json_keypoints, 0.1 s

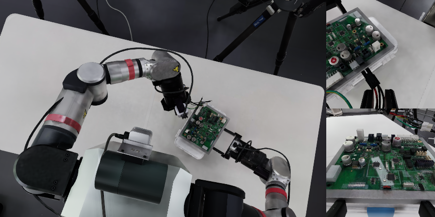R 176 -307 139, 31 87 -37, 94 -34 1, 87. L 255 -85 207, -57 -37 -74, -56 83 1, 12. Camera 157 -41 1102, 10 3 -99, 23 -97 0
{"right": {"points": [138.5, -411.4, 184.1, 125.9, -288.8, 138.7, 226.7, -324.7, 139.6]}, "left": {"points": [323.2, -40.2, 295.6, 246.3, -71.8, 207.6, 264.1, -98.1, 207.2]}}

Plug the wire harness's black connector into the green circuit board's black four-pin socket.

{"right": {"points": [138.2, -411.6, 184.3, 125.7, -289.0, 138.8, 226.4, -325.1, 139.5]}, "left": {"points": [319.6, -57.5, 290.0, 248.2, -88.4, 198.1, 259.8, -104.7, 196.8]}}
